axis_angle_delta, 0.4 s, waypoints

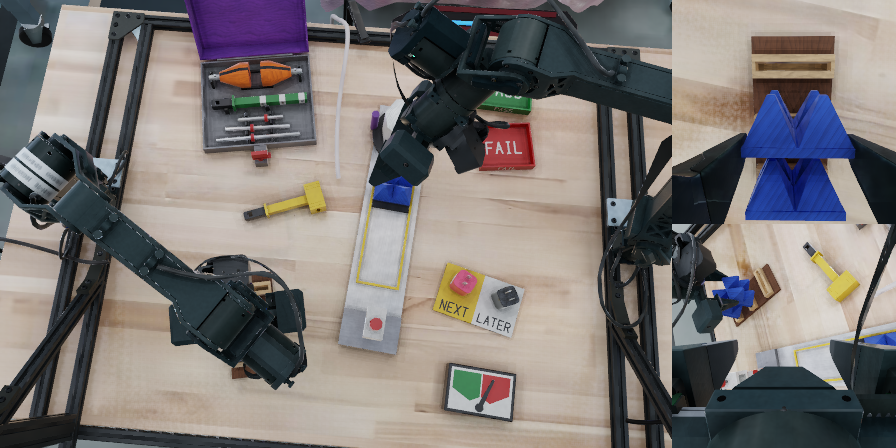R 31 -19 240, -37 53 -77, 79 -26 -56, 79. L -177 169 82, 12 3 -99, 19 -98 -1, 64. Camera -258 27 964, 26 2 -97, 8 -100 0

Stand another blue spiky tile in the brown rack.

right rotation: -0.08 -0.90 0.43 0.1; gripper: 8.0
left position: 0.0 0.0 1.2; gripper: 7.9
